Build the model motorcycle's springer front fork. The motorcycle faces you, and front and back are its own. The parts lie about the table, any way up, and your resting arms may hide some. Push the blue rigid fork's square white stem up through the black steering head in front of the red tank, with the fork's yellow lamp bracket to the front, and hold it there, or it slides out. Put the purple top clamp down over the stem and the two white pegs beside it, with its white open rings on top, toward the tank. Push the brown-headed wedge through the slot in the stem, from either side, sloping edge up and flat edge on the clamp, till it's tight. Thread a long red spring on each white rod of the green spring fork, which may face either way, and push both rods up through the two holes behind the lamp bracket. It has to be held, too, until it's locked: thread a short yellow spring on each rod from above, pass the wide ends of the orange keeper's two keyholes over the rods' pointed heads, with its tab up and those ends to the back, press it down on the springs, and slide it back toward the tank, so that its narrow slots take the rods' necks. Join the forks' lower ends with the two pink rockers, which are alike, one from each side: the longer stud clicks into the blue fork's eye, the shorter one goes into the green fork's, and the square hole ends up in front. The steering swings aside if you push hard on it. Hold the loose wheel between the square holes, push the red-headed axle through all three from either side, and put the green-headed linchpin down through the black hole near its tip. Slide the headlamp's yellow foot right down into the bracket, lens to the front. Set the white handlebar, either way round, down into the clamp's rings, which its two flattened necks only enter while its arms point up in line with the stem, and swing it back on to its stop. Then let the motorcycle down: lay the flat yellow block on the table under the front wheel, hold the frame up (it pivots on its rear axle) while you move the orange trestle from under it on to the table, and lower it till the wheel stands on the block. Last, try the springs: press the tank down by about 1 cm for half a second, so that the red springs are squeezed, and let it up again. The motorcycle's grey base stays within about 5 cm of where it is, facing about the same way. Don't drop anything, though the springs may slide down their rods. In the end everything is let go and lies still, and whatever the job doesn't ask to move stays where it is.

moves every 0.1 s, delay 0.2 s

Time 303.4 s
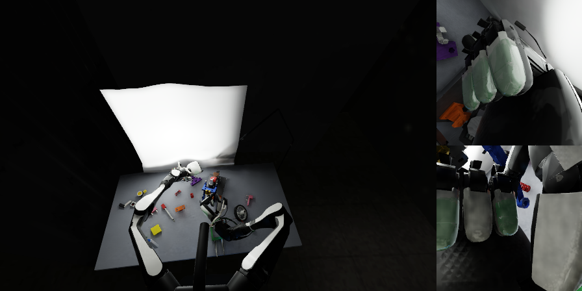C552 R498758358520557580596505472005 L457786406499600500578501562068

hold
hold
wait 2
L499502500503500503500
L498504500505500505500
L504502498510500507500
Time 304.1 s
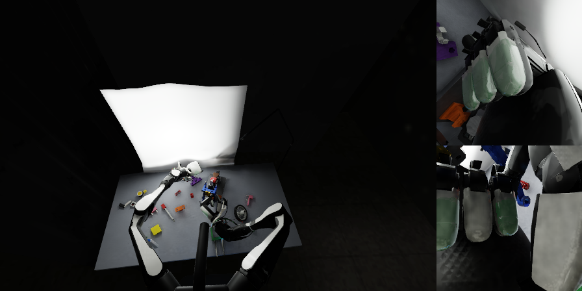C552 R497759358520558579596505473005 L457786407498600501578501562068

L507500497514500508500
L506501490512500510500
L503505484508498511500
L499505485509499514500
L497504486509499515500
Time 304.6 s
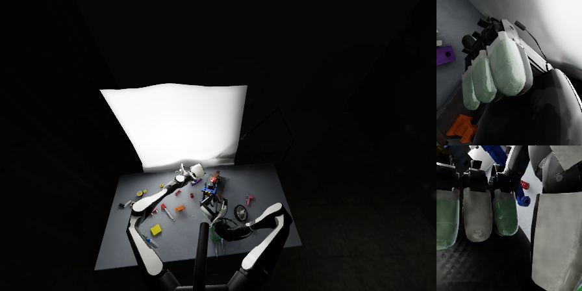C552 R497759358520558579596505473005 L460786406484597520578500562068

L502501490508499510500
L507500493507499503500
L508496500509502503500
L508496501508503502500
L505499502504502501500
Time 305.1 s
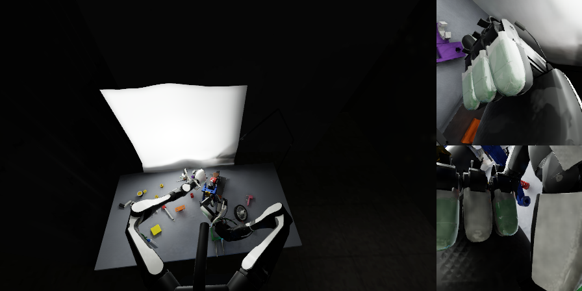C552 R497759358520558579596504473005 L460786402469589534577503564068

L500501503502501501500
L498502501
L497501501
L497501501
L498501501
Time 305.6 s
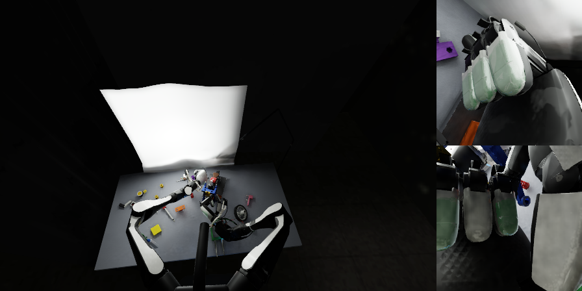C552 R497760358520558579596504473005 L462786402469587539578500562068

L498501501
hold
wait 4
L498504501
L497508503
L496510505
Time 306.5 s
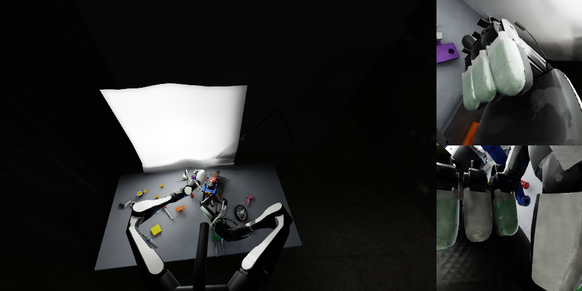C552 R497760358520558579596504473005 L462786403469587539578500563068

L496509505
L497508505
L497507505
L497506504
L497506503
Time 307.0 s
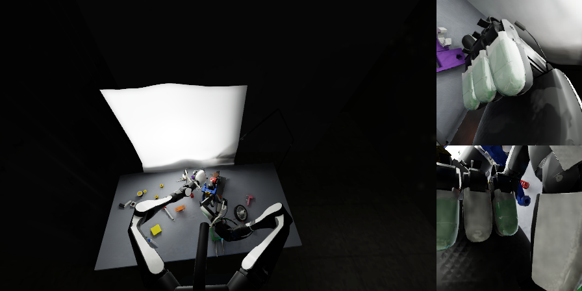C552 R497760358520558579596504473005 L460790404469587539578499563068

L498504502
L498504503
L498505503
L498506503501501501495
L498505503501501501495
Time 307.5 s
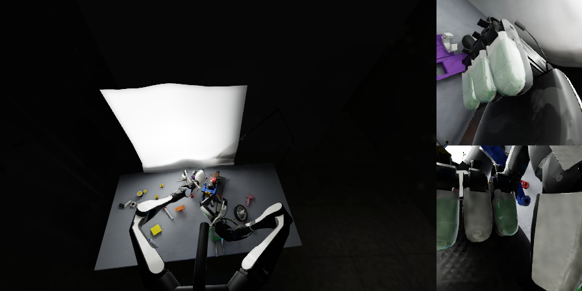C552 R497760358520558579596504473005 L459793406469587539578499563068

L499503502501501501460
L499500502500500501460
L500500501500500500460
L500500500500500499460
L500499500500500500460
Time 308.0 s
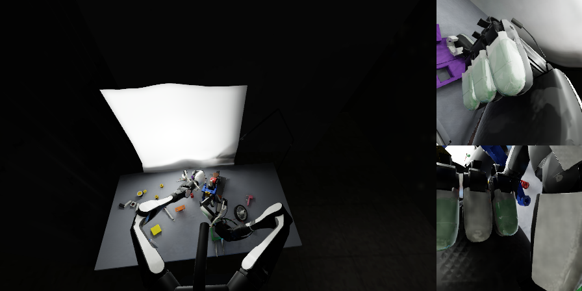C552 R497760358520558579596504473005 L458795407468586540578500562043

L500500500500500501460
hold
hold
hold
hold
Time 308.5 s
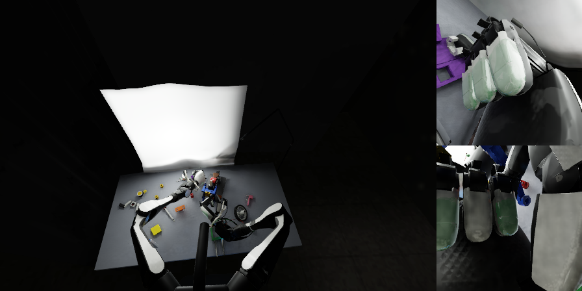C552 R497760358520558579596504473005 L458795407468586540578500562043

L500492500
L499484502
L507468501498505499490
L511454503497509500490
L515448502496514502490
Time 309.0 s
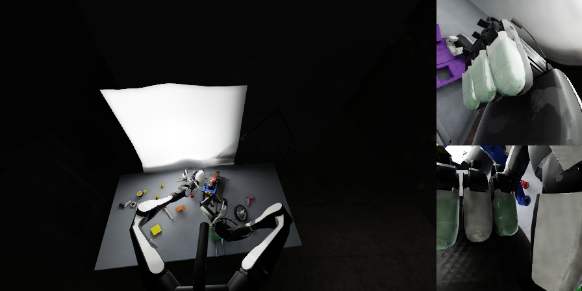C552 R497760358520558579596504473005 L459792406468587539580502560043

L517450499494516502490
L519454493491517500490
L519456491490516498490
L522457489491516497490
L526458487491516496490
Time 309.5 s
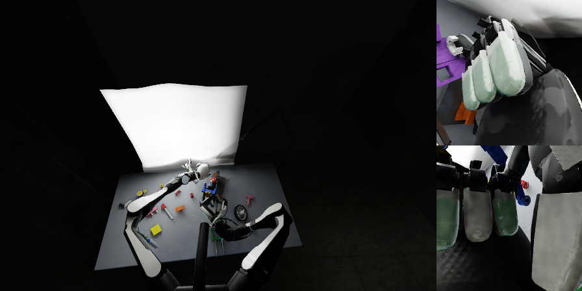C552 R497760358520558579596504473005 L469769405476590537592509537043

L528457485492516495490
L530456484493516494490
L534455480495518493490
L535454478496520492490
L531458476498521494490
